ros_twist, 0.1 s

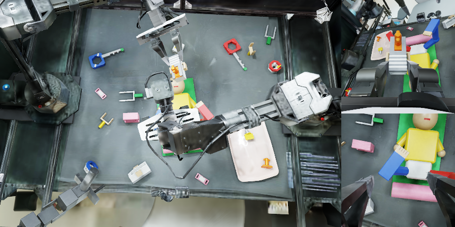R -108 44 227, 48 15 -87, 31 -95 0, 69. L 68 22 236, -65 -47 -60, -24 87 -42, 31. Camera -292 25 909, 28 0 -96, 5 -100 1

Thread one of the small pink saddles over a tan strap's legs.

right_twist: {linear: {x: 0.000, y: 0.000, z: 0.000}, angular: {x: 0.00, y: 0.00, z: 0.00}}
right_gripper: {position: 0.071}
left_twist: {linear: {x: -0.066, y: 0.046, z: -0.044}, angular: {x: 0.38, y: 0.24, z: -0.51}}
left_gripper: {position: 0.000}
